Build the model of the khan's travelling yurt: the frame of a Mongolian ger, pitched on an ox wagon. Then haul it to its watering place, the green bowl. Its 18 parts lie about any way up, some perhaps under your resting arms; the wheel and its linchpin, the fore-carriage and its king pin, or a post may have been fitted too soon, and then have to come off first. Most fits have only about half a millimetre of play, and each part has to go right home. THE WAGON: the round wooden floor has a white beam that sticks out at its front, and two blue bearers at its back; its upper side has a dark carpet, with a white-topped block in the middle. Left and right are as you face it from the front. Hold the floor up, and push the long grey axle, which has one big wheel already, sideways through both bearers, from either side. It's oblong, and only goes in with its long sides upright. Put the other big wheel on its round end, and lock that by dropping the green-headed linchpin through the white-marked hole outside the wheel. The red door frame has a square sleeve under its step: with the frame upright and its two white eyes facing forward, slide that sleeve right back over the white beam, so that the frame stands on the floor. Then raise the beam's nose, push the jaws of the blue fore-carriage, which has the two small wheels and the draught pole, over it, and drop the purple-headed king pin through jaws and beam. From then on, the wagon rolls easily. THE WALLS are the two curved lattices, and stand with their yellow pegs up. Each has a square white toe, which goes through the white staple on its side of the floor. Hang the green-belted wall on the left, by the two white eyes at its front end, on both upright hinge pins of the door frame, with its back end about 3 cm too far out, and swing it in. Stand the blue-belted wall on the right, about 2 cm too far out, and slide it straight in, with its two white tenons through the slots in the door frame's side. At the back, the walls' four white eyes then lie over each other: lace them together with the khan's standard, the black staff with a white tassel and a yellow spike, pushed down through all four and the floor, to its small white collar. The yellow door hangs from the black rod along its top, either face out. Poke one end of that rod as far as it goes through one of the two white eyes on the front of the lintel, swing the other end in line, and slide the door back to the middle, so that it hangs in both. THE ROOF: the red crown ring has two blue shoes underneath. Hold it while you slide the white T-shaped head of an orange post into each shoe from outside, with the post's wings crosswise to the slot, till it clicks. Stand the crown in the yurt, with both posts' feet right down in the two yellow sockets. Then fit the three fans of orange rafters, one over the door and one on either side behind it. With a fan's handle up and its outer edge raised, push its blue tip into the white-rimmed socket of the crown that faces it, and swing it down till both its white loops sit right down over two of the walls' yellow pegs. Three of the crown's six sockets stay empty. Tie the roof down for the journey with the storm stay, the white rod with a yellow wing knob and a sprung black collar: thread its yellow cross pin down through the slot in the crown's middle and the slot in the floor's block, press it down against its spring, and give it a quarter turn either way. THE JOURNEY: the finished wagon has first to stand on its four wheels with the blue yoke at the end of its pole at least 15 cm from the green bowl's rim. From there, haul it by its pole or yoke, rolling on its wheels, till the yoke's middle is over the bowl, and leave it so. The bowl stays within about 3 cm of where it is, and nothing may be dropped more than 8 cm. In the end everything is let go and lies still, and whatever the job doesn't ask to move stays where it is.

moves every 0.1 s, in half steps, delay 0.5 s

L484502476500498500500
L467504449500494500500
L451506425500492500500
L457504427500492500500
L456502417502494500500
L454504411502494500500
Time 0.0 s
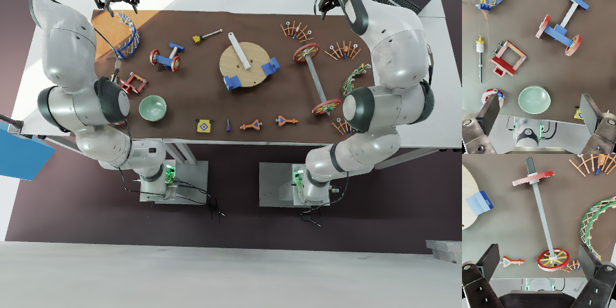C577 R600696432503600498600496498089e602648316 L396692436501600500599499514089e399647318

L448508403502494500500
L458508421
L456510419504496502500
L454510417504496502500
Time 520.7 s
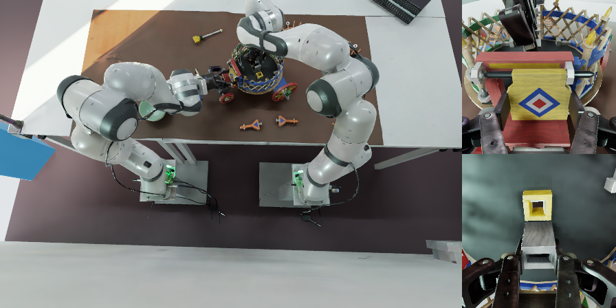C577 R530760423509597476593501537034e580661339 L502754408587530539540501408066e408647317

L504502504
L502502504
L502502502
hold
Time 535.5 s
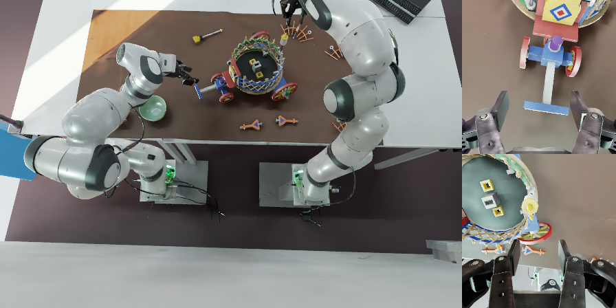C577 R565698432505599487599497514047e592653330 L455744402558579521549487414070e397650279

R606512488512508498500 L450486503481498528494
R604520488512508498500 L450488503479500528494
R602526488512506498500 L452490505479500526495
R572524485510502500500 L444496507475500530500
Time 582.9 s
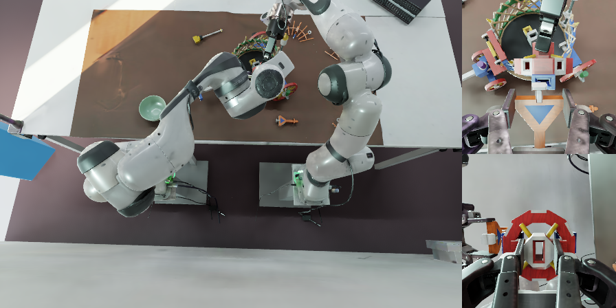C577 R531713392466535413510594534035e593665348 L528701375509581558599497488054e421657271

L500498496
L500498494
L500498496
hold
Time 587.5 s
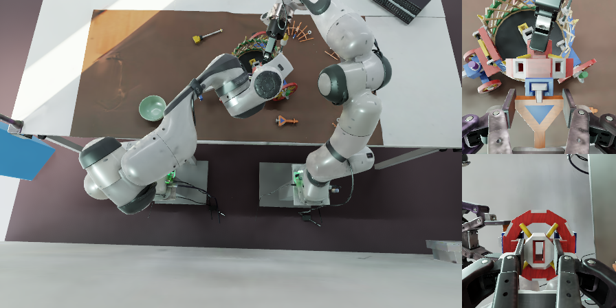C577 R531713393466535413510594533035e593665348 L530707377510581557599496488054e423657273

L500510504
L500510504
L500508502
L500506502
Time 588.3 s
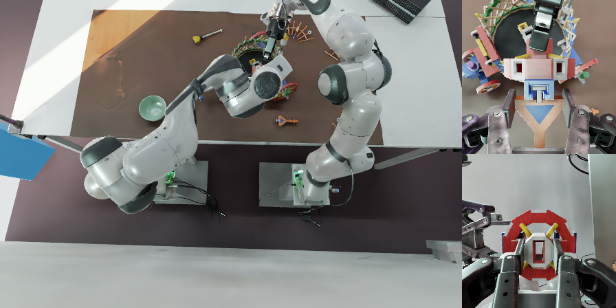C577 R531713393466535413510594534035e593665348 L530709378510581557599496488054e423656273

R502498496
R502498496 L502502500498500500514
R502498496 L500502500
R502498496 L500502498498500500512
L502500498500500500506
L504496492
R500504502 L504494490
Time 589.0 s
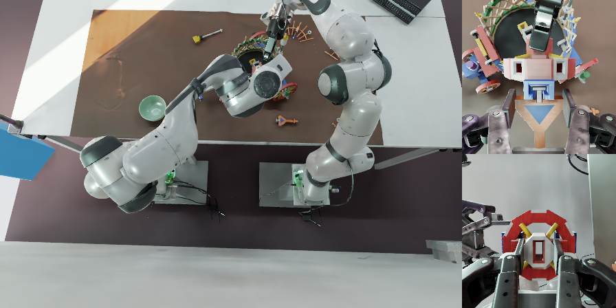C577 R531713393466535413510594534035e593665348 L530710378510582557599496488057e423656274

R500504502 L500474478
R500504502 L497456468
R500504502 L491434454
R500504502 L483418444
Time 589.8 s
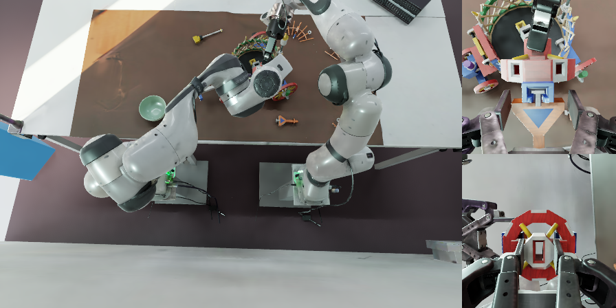C577 R531712392467535412509594533035e593665348 L531708377512582556599494487065e422656274

R500504504 L480486492
R500502502 L480486492
L484486492
L490488492
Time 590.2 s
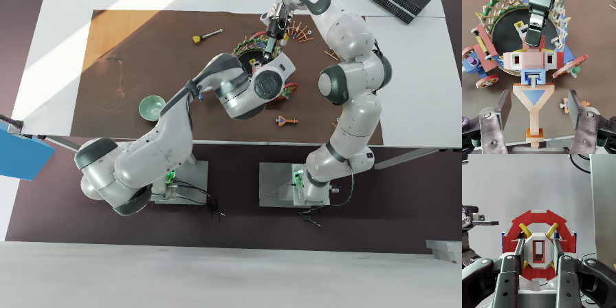C577 R531712392467535412509594533035e593665348 L531701372513582556599494487065e420656272

L494492494
L498498498
hold
L502504504
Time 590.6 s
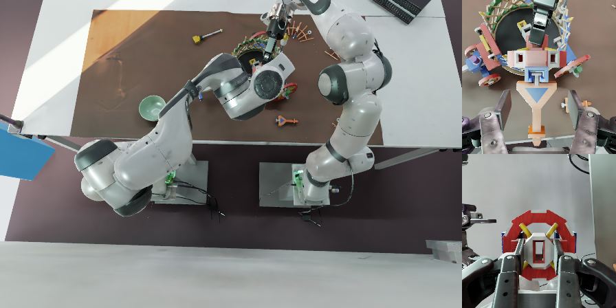C577 R531713392466535413510594534035e593665348 L529701372511582556599494489065e420657270

L502504504
L502504504
L502504502
L502504502
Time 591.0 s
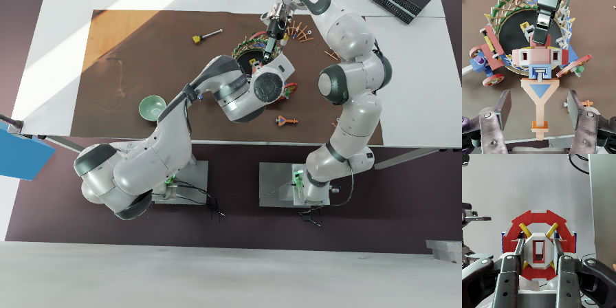C577 R531713392466535413510594534035e593665348 L528699370510581557599496488065e420658269

L502504502
L502504502
L502504502
R522496514506510490490 L502504502
R545490527514520478490 L502504502
R565484537521530468490 L502504502
R579476538525534464490
R583472536525534462490
R581474532525534462490
R579478532523534462490
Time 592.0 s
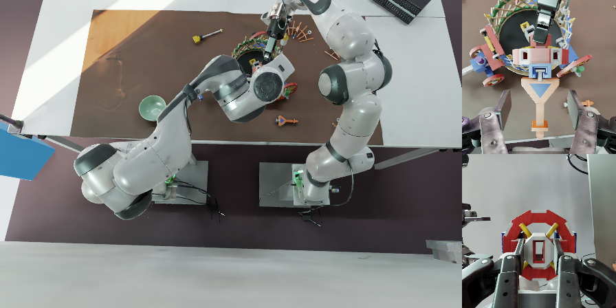C577 R533713395464539415517592535035e594663346 L528699371510582557599496488065e420657269

R577482534523534462490
R577484536523534462490
R577484536523534462490
R577484536523534462490
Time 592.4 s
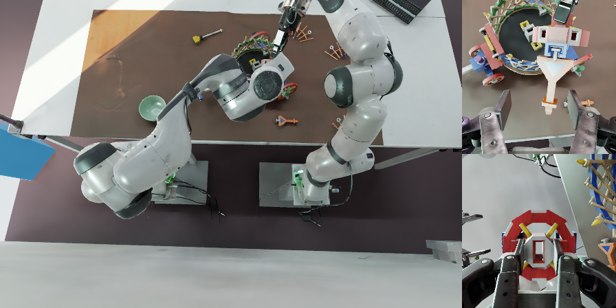C577 R545709402459556428540582541035e597658340 L528700371510582556599496488065e420657269

R577484536523534462490
R577482536523534462490
R579482538523534464490
R579482538523534464490
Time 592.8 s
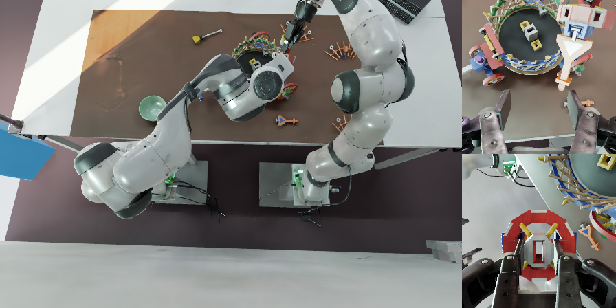C577 R556707409459572443561567541035e599654333 L528700371510582556599496488065e420657269

R579482538523534462490
R579482538523536462490
R577480538523534462490
R579480538523534462490
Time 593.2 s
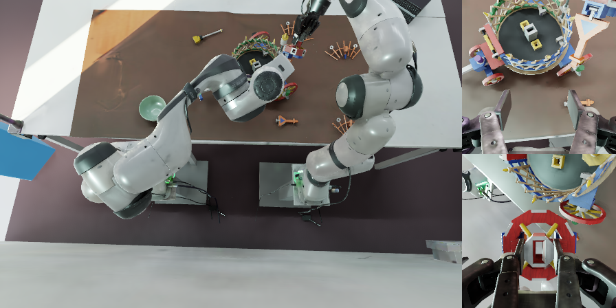C577 R568704415465584459579550536035e600651327 L528700371510582556599496488065e420657269

R579480538523534462490
R575480536523532464490
R565482531521528468490
R555486527517524472490
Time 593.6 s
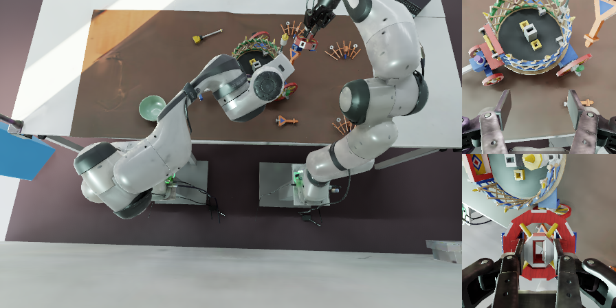C577 R580701422476594475592530525035e601650322 L528700371511582557599496488065e420657269

R536490517512516480490
R530492515510514484490
R526492513508512484490
R526492513508512484490
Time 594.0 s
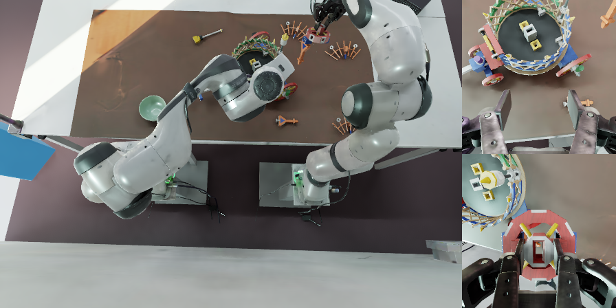C577 R589699427488598487598514513035e601649319 L528700371511582557599496488065e420657269

R524492510508510486490
R522490510508508486490
R522490508508508486490
R520490508508508486490
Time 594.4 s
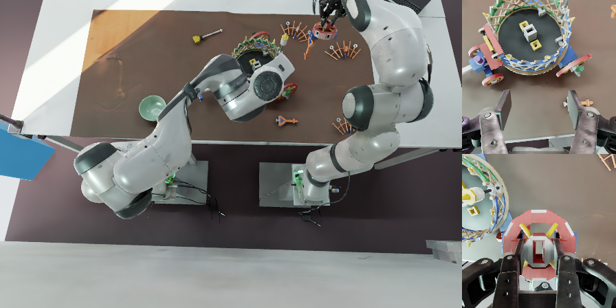C577 R595698430496600492600505505035e602648318 L528700371511582557599496488065e420657269

R518492506508506488490
R512492504506504490490
R508494502504502492490
R504494500504502494490
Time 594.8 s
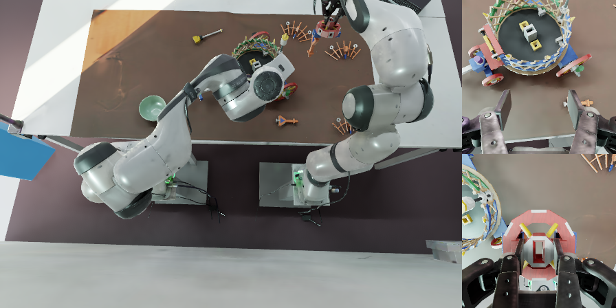C577 R598697431500600495600500501035e602648317 L528700371511582557599496488065e420657269

R504496500502502494490
R504496500
R504496500
R502496500
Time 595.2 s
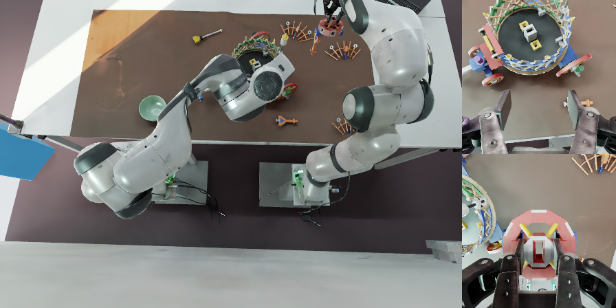C577 R599696432502600497600497498035e602648317 L528700371511582557599496488065e420657269

hold
hold
hold
hold
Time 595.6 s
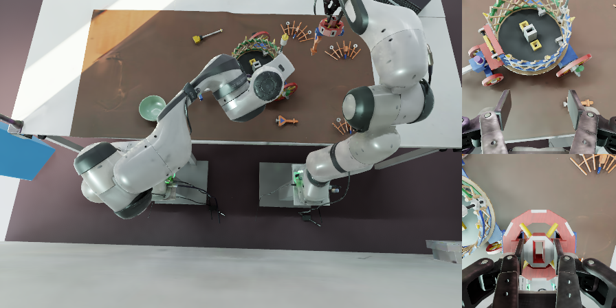C577 R600696432504600497600496498035e602648317 L528700371511582557599496488065e420657269

hold
hold
hold
hold
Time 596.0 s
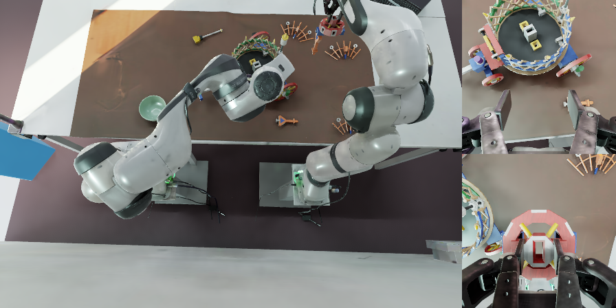C577 R600696432505600498600495497035e601648316 L528700371511582557599496488065e420657269

hold
R514508476500502502490 L494484476498496498500
R529518451498504502490 L491468450496494496500
R543526429498508502490 L486454424492490494500
R537520435498506502490 L485458426490490494500
R539522429498506502490 L484454416488490494500
R542524425498506502490 L484454412486490492500
R546528419498508502490 L482452404484488492500
R537524437500506502490 L486462420486490492500
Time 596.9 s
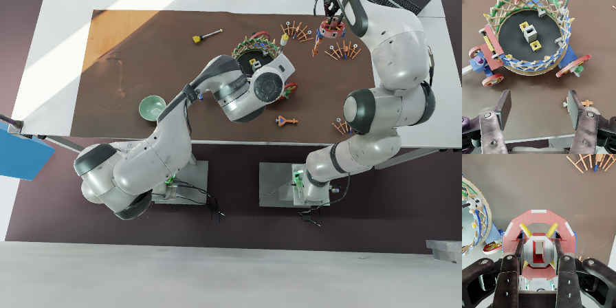C577 R603698427505600496600495495035e602647312 L528696367510581557599495490065e419658267

R539524435500506502490 L486460418484490492500
R539524431498506502490 L486462414482488492500
R546526421498508504490 L484456404480486492500
R537520439498506504490 L488464420484490492500
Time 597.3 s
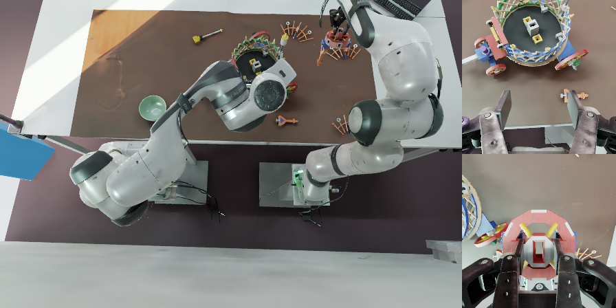C577 R608701418505600495600495493035e603646303 L526691358510582557600493493065e416660263

R539520435500506504490 L490462416482490492505
R539522431500506502490 L488464410480488490505
R544526423498508502490 L486460400478484490505
R535518439500506504490 L490466418482488490500
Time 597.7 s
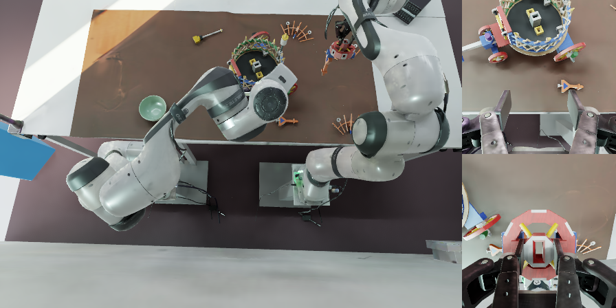C577 R613705408505600493599495489035e604645294 L525685348509583555600490499065e414661260

R533520435500508504490 L492470416480486490500
R533520431498508504490 L494474412478482488500
R538524421498510504490 L492476404474480485500
R529518439498510504490 L494478422478484490500
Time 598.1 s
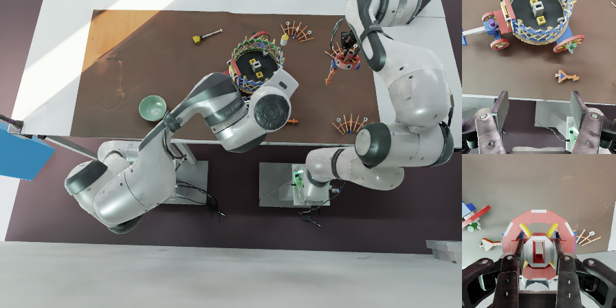C577 R619709398504599491599495485035e605646286 L524680338509585552599487505071e413662259

R527518433498512504490 L498486420478484490500
R523520426496514504490 L500494416476480488500
R526524414494518504490 L504500408472478485500
R518526404492522506490 L506514400472474483500
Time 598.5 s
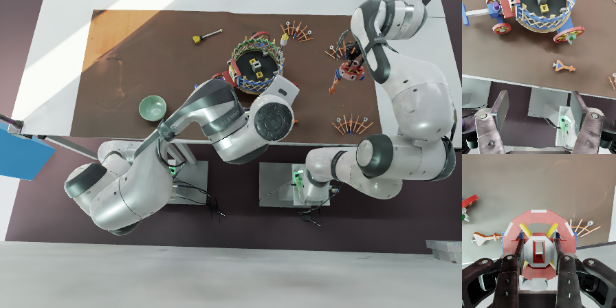C577 R624713389503599489598495481035e605647278 L523676327509587548597482514071e413663257

R510526400490526506490 L508524396470472483500
R502520412490524506490 L506526408474474485500
R481514430490526506490 L506538412474476487505
R465508445488528506490 L506546414474476485505
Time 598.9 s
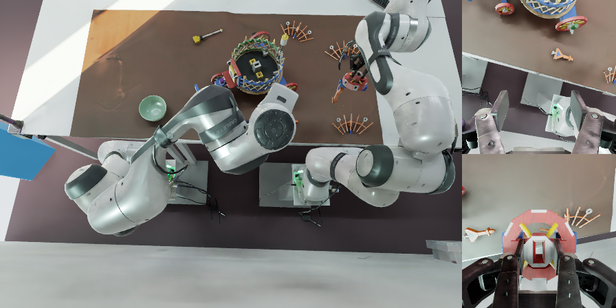C577 R628718377501599486596495473035e604650270 L524675316511591541594477526071e413664256

R451504457488530508490 L504556414474476485500
R430498475486530510490 L502566416474474485500
R414492488486530512490 L502572418474476485500
R406488498486530512490 L504574420476476486500
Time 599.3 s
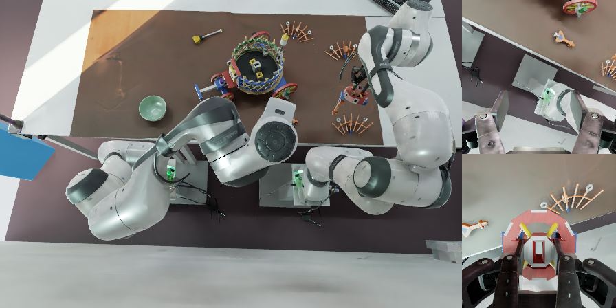C577 R629722367499598481593494463035e603652264 L526679306513593535588473539071e413666254

R428486503490522510490 L501552440482484488500
R428484515490522510490 L503552442482484486500
R419484524488522512490 L503556438480484486500
R405482532486524514490 L505566428478480484500
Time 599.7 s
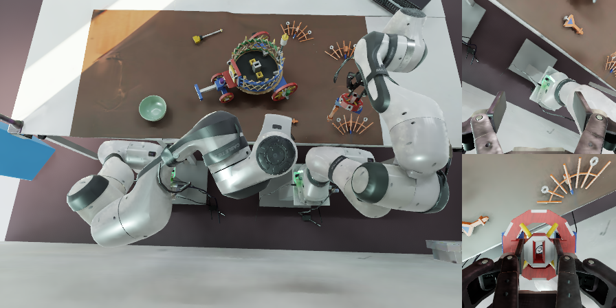C577 R620724362495597475585492449035e602653262 L528689293515595526580473554076e411670249

R423480530486518512490 L501554440482486488500e473534467
R423474538486516512490 L501558442482484486500e471538465
R417468546486518514490 L501560442482484486500
R403464552484520514490 L503570436480480484500
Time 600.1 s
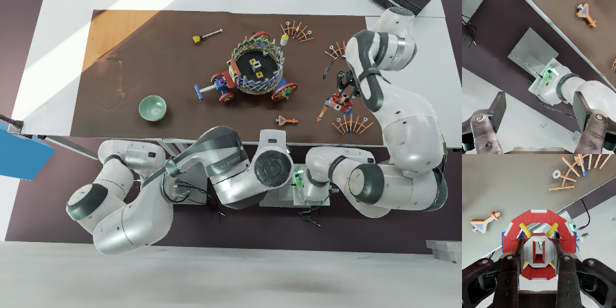C577 R610724362491596474579491439035e601652263 L530698286517596522573473562076e409674245

R421464544486514514490 L501554446482486486500
R417464546486512512490 L501558448482484486500
R413464550486514514490 L501562450480482486500
R401462554486518514490 L503574446478480484500
